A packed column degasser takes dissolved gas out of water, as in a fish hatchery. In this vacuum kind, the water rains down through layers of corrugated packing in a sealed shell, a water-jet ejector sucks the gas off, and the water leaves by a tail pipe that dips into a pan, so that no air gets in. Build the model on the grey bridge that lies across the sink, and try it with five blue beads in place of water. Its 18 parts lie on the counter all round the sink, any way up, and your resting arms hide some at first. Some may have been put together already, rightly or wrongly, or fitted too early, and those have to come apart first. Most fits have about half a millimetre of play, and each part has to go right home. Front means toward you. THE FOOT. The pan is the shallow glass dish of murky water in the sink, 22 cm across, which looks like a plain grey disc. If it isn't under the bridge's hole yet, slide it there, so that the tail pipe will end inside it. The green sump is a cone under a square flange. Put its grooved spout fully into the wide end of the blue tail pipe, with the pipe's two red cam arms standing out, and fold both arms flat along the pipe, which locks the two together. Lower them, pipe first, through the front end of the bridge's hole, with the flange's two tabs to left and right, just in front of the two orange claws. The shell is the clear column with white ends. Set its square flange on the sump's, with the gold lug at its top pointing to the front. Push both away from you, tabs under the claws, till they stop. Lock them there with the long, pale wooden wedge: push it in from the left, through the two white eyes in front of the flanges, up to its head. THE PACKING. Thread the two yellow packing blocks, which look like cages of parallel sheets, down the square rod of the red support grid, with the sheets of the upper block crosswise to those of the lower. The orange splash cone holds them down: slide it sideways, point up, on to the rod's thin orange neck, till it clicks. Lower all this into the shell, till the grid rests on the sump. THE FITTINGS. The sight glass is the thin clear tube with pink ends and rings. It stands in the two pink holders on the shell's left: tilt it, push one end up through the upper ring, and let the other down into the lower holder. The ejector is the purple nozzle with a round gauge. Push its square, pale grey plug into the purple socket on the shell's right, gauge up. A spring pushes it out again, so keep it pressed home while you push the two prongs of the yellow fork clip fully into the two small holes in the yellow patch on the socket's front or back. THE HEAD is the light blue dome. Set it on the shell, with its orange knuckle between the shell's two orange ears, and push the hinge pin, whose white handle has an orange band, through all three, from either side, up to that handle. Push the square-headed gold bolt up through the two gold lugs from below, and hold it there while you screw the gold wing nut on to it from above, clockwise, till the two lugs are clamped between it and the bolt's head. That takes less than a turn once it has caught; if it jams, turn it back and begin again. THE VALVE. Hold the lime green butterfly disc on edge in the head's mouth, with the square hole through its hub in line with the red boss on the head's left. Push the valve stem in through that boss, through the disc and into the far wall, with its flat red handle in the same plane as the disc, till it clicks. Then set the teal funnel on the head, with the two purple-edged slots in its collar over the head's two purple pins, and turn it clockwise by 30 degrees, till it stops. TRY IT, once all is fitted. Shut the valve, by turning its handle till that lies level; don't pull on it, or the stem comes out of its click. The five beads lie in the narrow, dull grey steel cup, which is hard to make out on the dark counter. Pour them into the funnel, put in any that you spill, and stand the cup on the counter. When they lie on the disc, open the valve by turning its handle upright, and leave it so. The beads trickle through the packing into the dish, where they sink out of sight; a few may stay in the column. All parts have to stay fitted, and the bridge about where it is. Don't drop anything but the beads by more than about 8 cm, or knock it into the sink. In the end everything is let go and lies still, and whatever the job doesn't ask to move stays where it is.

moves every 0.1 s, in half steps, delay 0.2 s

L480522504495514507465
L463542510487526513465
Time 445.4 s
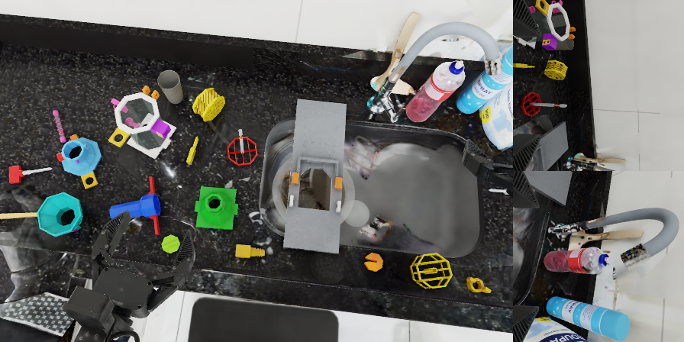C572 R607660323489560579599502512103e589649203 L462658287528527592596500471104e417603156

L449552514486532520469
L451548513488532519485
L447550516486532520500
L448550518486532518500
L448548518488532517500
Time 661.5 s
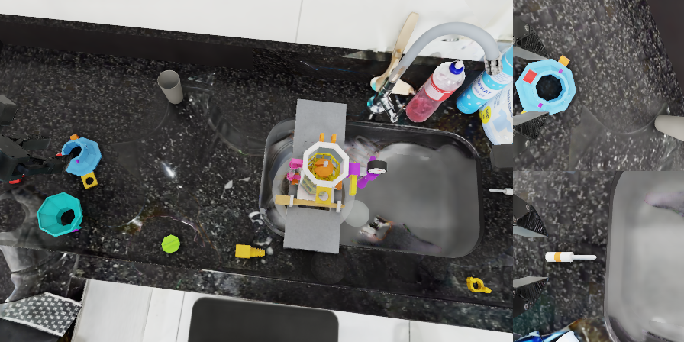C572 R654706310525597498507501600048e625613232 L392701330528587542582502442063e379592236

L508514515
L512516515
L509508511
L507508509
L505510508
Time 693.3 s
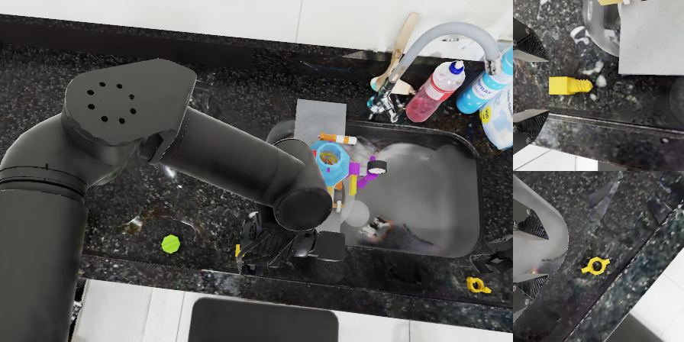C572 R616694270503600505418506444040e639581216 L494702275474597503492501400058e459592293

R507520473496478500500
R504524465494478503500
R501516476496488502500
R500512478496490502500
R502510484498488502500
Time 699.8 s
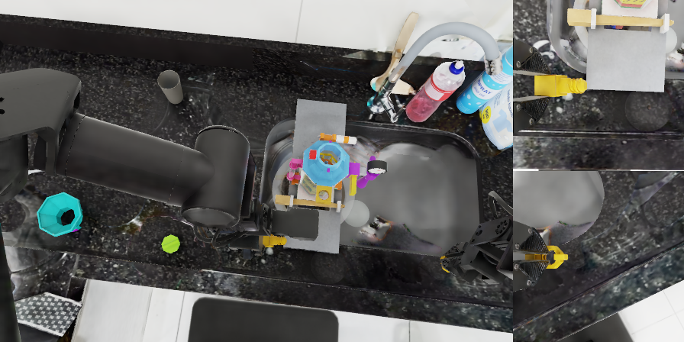C572 R598696268500600500443500418006e635581229 L503704281518598498491499400026e428593289

R457478527e482502540 L511496511498500478490
R449474528500498500494 L523496512497500472490
R453478527 L511498511498498480490
R457478529500496500494 L511500511496498480490
R449474528500496500494 L524496514497500472490
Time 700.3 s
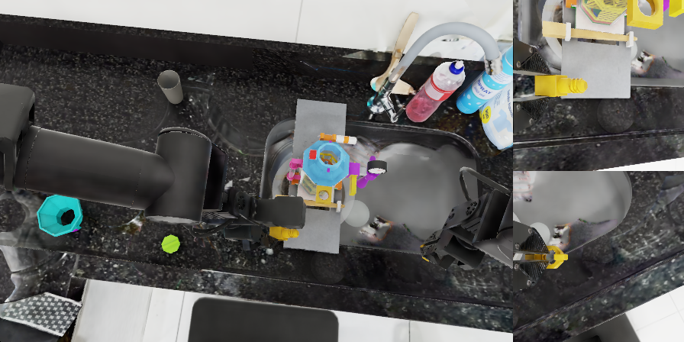C572 R586690273501600499445500417006e631580239 L510703284539592496490499401026e417593284

R457476529 L511502513498498478490e469524473
R457474529502496500494 L511504509496500478490e473528473
R449470532e458472555 L524498514495500472490
R455474533502496500494e463470546 L514502515498498480490
R459474533 L513502513498498480490
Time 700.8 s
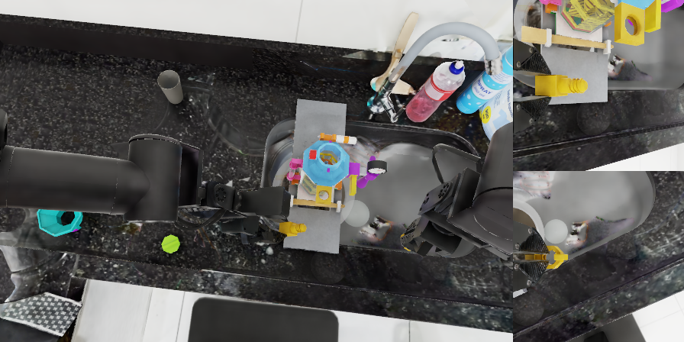C572 R574685279500600498447499415007e624579251 L515701287559580492489499401026e410598278

R449472530502496498494 L526496513497500472490
R457476529 L516502514498500478490
R457474531 L515504512498500478490
R447470532500496500494e450466538 L524496516497500472490
R455474531e455466531 L519502510496500478490
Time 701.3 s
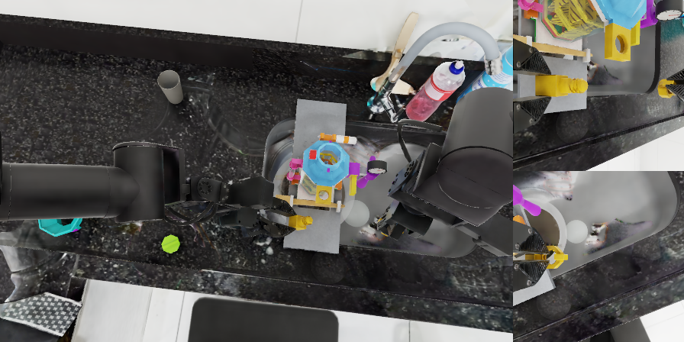C572 R562679285501600499449500414007e614573261 L520701290575565491489499401026e408605274

R457474529 L521504508498500478490
R449472530502498498494 L529498511497500472490
R455476529 L521504508498500480490
R455474529502496500494 L523504508496500478490
R449470530 L530494513497502470490e540564480
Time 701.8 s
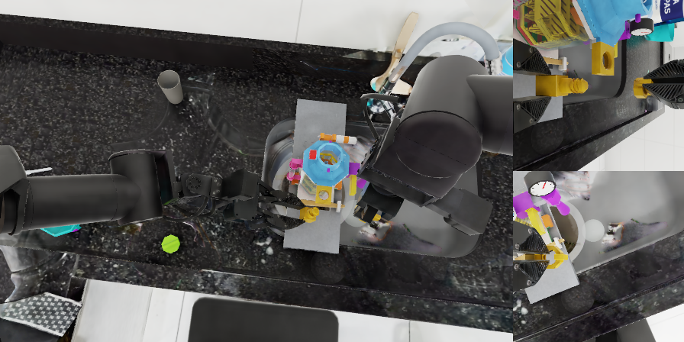C572 R551674290501600498451499413007e603568269 L525699293587548490488500401026e411613272

R455474527e452468517 L523502512498500478490e536556480
R462478524502496500494e457468513 L519504512497498486490
R468478522 L518496518497500488490
R468480522 L517494524499500490490
R472482517 L514496521499500492490
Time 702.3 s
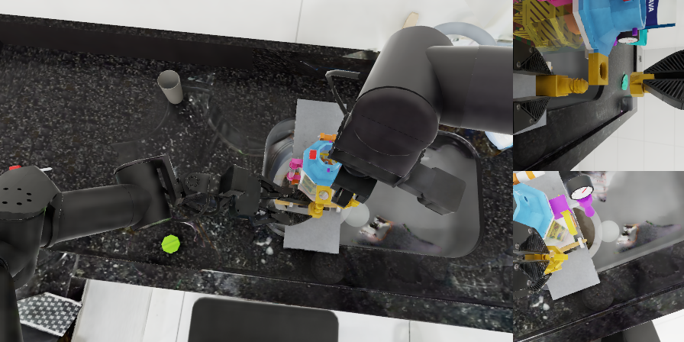C572 R540668296501600498453499412007e592562273 L530699295594531488487499401026e419624268

R479486512 L512496515499500494490
R485498510 L509498507
R491506507 L506496503
R490510503500498500494 L504496502
R490512503e486498503 L504496504
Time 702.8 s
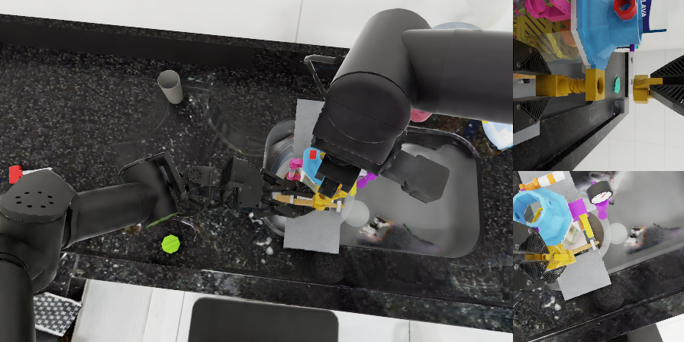C572 R534666299502600499454500411007e585561275 L532698299596526487487499401026e424628268

R490512503e486498503 L504496504
R493510507 L504496504
R495504507 L502496502
R498504502 L502498500
hold
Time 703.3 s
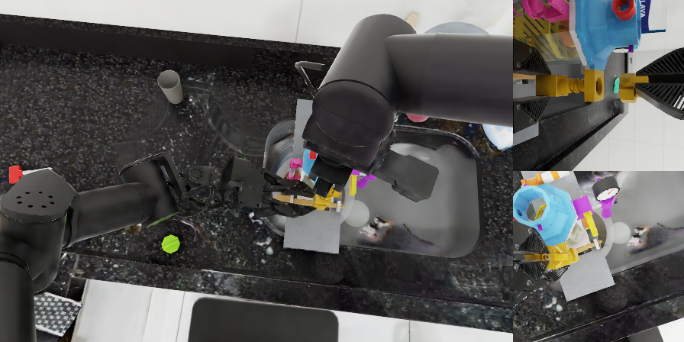C572 R532668300502600499454500411007e583561276 L532698299596525488487499401026e424628268

hold
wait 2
L498498500500500502490
L496496500501502506490
L494498501501502506490
L494498503
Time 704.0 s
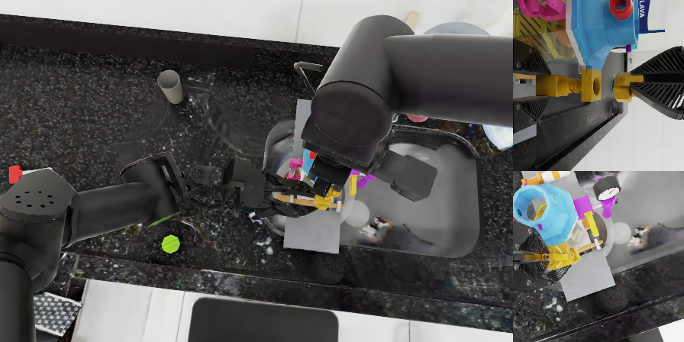C572 R532669300502600499454500411007e582561276 L533698299596525488487499401026e424628268

L496500498
L496498498
L496498500
L496498500
L496498498
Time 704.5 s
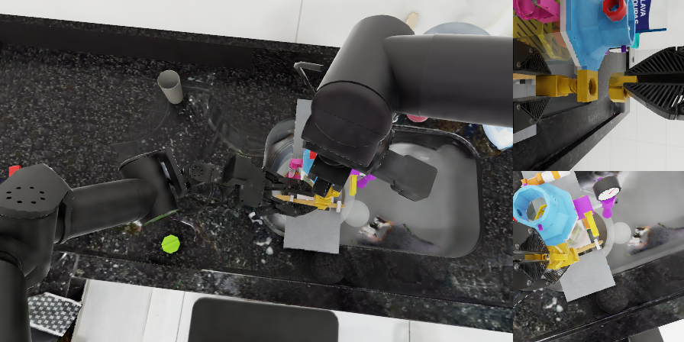C572 R532669300502600499454500411007e582561276 L532696299595527487487499401026e422626269

L496496498
L498492498
L498488500
L498492500
L496492502
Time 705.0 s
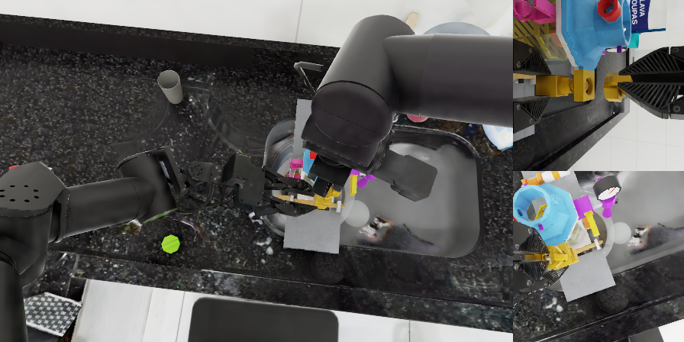C572 R532669300502600499454500411007e582561276 L532695299595528487487499401026e421625270

L498490500
L498492502
L498492500
L496488500
L496490502
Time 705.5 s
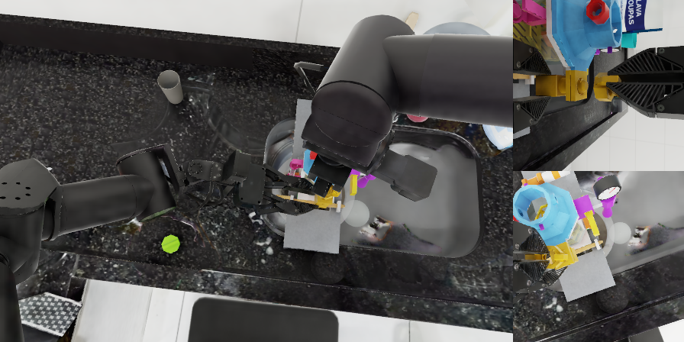C572 R532669300502600499454500411007e582561276 L532692299595527487486499401026e420623270

L496492502
L498490500
L498492502
L496496502
L496496500
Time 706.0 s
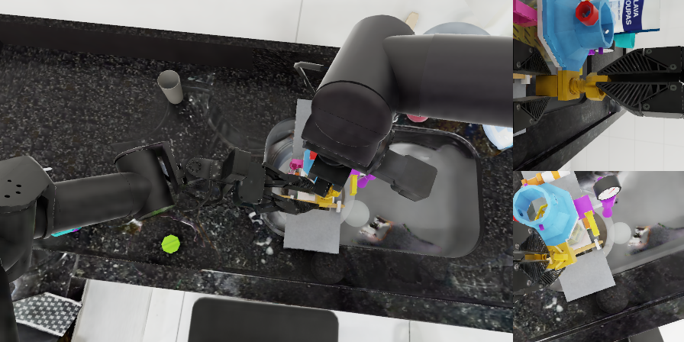C572 R532669300502600499454500411007e582561276 L532689299595527487486499401026e418621270

L498496500
L498496500
hold
hold
hold
